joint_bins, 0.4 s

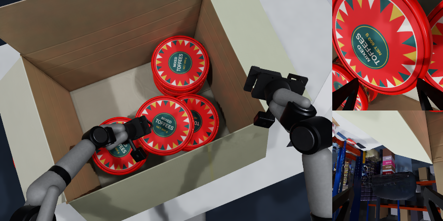R joints -113 46 -80 -64 -42 -50 -40, 550 -273 627, 68 -18 -71, 24 97 -1, 89. L joints 37 155 52 -117 16 -27 -18, 459 91 269, 19 -44 -88, -30 82 -48, 75. Camera 320 5 1356, 19 0 -98, -2 -100 0

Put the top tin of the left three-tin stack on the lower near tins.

128 128 128 128 128 128 128 255 141 147 153 146 149 134 80 0
